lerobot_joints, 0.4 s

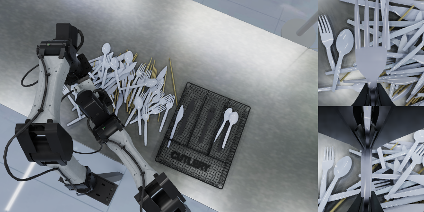R joints 65 138 114 -14 6 4, 297 354 103, 44 67 -60, 84 -54 1, 7. L joints 26 108 96 -74 -3 -31, 329 403 130, 4 8 -100, 84 -54 -1, 8. Camera 166 18 1002, 21 10 -97, 43 -90 0
{"right_j1.pos": 64.7, "right_j2.pos": 137.6, "right_j3.pos": 114.1, "right_j4.pos": -14.0, "right_j5.pos": 6.1, "right_j6.pos": 3.9, "right_grip.pos": 7, "left_j1.pos": 26.3, "left_j2.pos": 108.0, "left_j3.pos": 95.9, "left_j4.pos": -73.7, "left_j5.pos": -2.9, "left_j6.pos": -31.0, "left_grip.pos": 8}

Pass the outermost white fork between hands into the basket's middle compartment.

{"right_j1.pos": 64.9, "right_j2.pos": 137.6, "right_j3.pos": 113.7, "right_j4.pos": -14.0, "right_j5.pos": 6.1, "right_j6.pos": 4.2, "right_grip.pos": 0, "left_j1.pos": 26.3, "left_j2.pos": 108.0, "left_j3.pos": 95.9, "left_j4.pos": -73.5, "left_j5.pos": -2.9, "left_j6.pos": -31.0, "left_grip.pos": 31}
